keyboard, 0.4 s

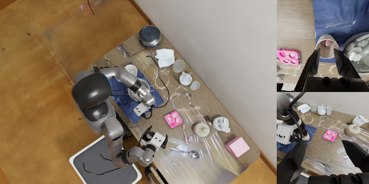R 101 977 2, 41 58 70, 85 3 -52, 82. L 53 1117 155, -1 100 -1, -61 0 79, 32. Camera 1182, 0 98 21, 100 0 0

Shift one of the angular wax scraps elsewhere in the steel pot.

L> a12 r32 w28 e3 x1
